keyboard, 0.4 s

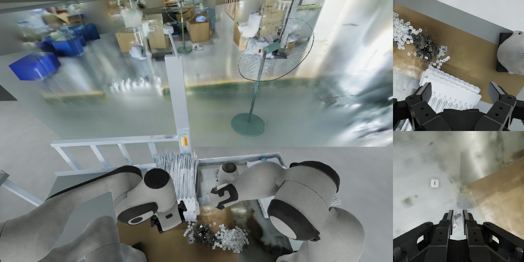R 134 1043 459, 0 100 0, -38 0 -93, 15. L -133 769 246, -2 100 -2, -91 -3 -42, 85. Camera 1083, -2 71 70, 100 3 0

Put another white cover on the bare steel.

R> d4 f5 w12 x14
